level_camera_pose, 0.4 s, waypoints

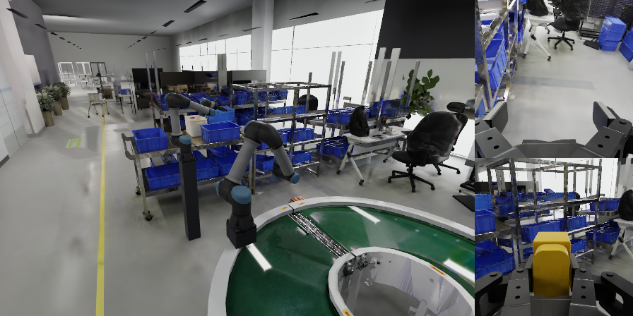R 348 657 1858, 19 9 98, 98 1 -19, 30. L -135 516 2765, 85 43 31, 40 -15 -90, 85. Camera 1084, 0 37 93, 100 0 0
R587664715519509598598501481030 L466629941585543531540485410085

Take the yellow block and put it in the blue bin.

R545677733489503599599501511000 L466629941585542531540484410085
